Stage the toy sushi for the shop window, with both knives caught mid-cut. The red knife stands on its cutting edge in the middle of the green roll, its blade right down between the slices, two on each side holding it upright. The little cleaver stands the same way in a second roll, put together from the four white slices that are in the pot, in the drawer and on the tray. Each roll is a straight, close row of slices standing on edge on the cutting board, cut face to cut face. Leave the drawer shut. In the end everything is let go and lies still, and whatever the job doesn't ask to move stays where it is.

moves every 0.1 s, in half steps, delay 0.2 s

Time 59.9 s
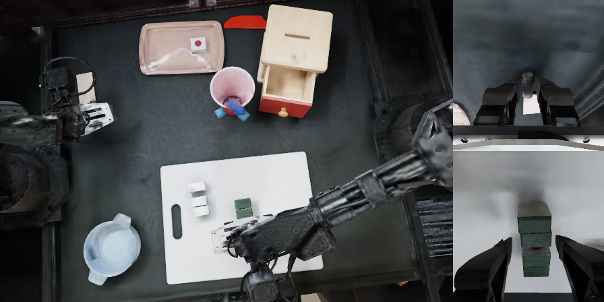C579 R510666239501600501401501484051 L413678306489591540403500474018

R486436514495534520500 L505432497502498498490
R487454520496532516500 L509422491501498496490
R489468521496528512500 L512426490501500494490
R488474525498528512495 L530442476499498494490
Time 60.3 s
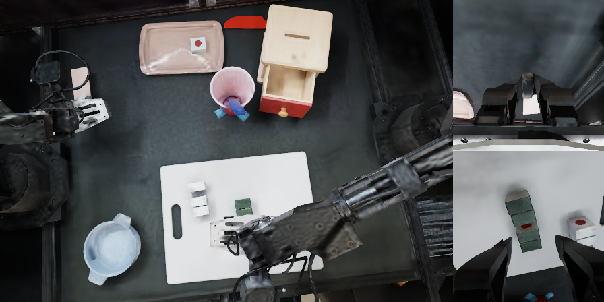C579 R507654240490600500401490504051 L413669306490591541403500475018

R486474526498528512495 L548454464499498492490
R488476527497528510500 L559460454501502492490
R491480521497520508500 L543472466501502494490
R491482523497520508500 L545476466501502494490
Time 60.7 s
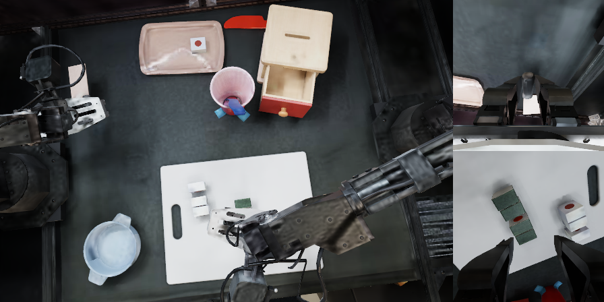C579 R505649243483599500404483523047 L420659300494591541403505475018

R491482523497524510500 L552478463501498492490
R486478524496528512500 L563476454501500492490
R486476526496532512500 L566476451501502492490
R486476528494534511500 L566476451501502492490
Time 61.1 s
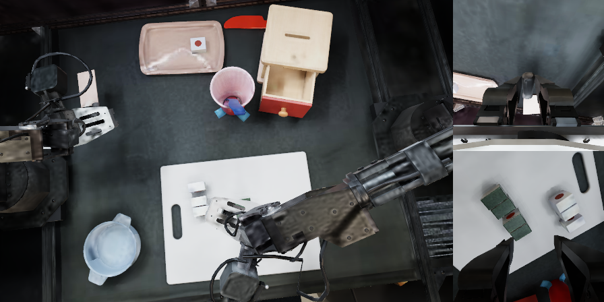C579 R503647245478598501409480536047 L428654294498591542404509475018

R486478524494528511500 L556480460501502492490
R486478526494532513495 L556480460501502492490
R486476528494536515495 L559480456501500492490
R489478523494526511500 L547484466501500492490
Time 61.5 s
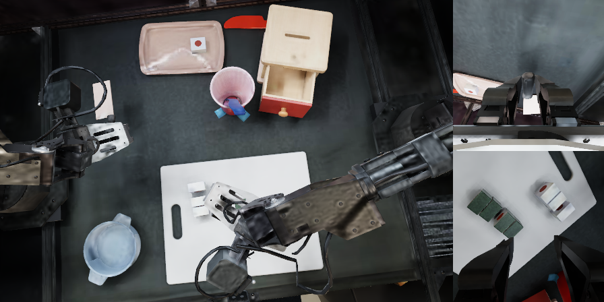C579 R500643248473596502419476554045 L438650286503590543404514477018

R488480525494528511500 L547484466501500492490
R486476524492536513500 L551480467501500490490
R484476528490542517500 L556476460502502488490
R482474530488542516500 L556474460504502486490
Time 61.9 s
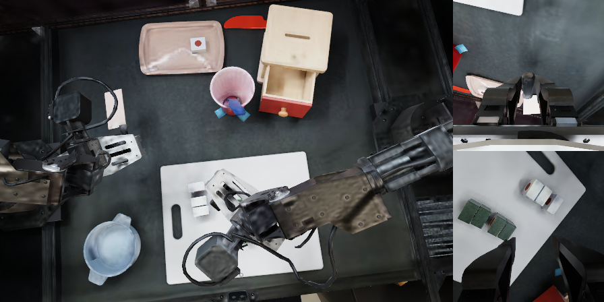C579 R498641251468595504431474568043 L446648280507590543405519476018

R484474528488540516495 L551478465504502486490
R486476530488542516495 L549480467504502486490
R486474528485542518495 L547480470502502486490
R486478526485540518500 L545480470502502486490
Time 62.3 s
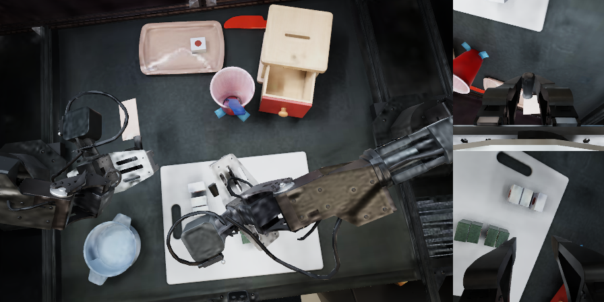C579 R495637255460591506457475587039 L456643273515588544406527478018

R486478526485538518500 L540482473502502486490
R486478526486540516500 L538482475504502486490
R486480524484540516500 L536482477504502486490
R488480527483538518500 L533482478504502486490
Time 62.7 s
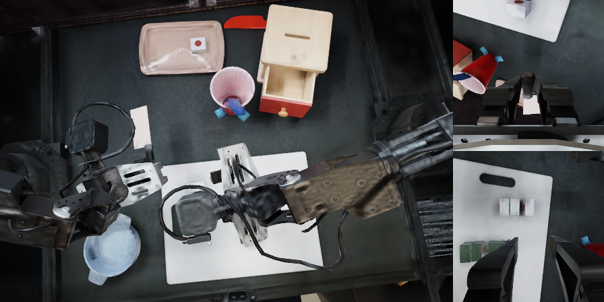C579 R492634258453588508483482597037 L462640268522587545409534479018

R486480524481538518500 L533486480502504486490
R486480526481538518500 L531486482502504486490
R489482523481538518500 L529486484502502484490
R489482523481536518500 L527486484502502484490
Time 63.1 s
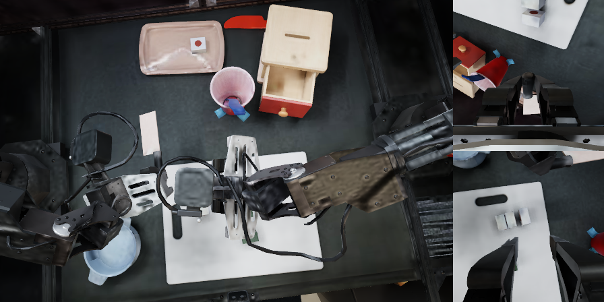C579 R490631261447584510509494599037 L467638265529584546411542481018

R489484523481536518500 L527486484502504486490
R489484523479536517500 L524488487504502486490
R489486523479536517500 L522488487504502486490
R491486523479536517500 L522488489504504486490
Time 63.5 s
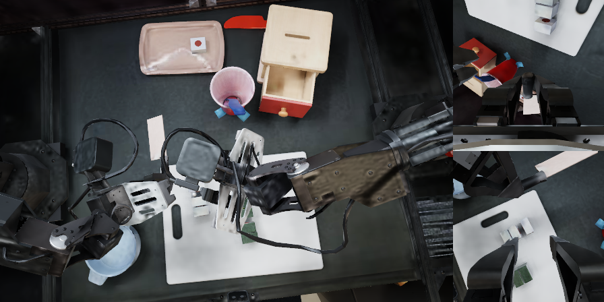C579 R488629263443581512529507595037 L470637262535581546414548481018

R491488521479534517500 L520488489502504486490
R491488523477534517500 L520490489502502486490
R491488521477532517500 L511494493503502492490
R491490521477532517500 L507500497
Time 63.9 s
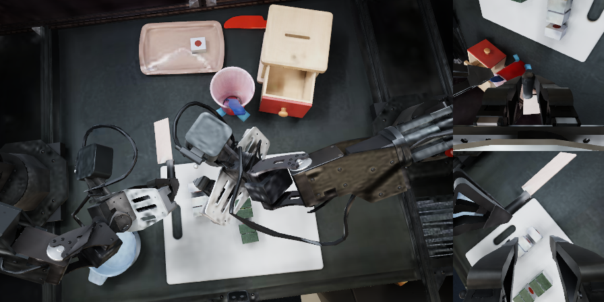C579 R486627266438577514549524584037 L473635260542578547418555483018

R491490521477532517500 L504500501
R491494519475532517500
R491492521475532517500
R491494523475530517500
